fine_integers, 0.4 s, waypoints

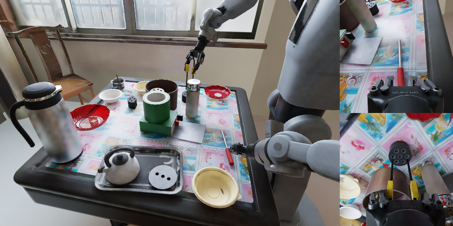R 443 -327 191, 33 41 -85, -76 65 2, 63. L 206 107 51, 27 -65 -71, -96 -12 -26, 38. Camera 352 675 599, 16 -81 -57, -98 -20 0
44261,-32692,19146,-10948,23869,3337,6252,20601,10734,5052,18998,-18511,10145,3753

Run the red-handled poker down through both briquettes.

44355,-32562,18770,-10941,23862,3307,6019,20882,10249,4427,18999,-18503,10141,3634
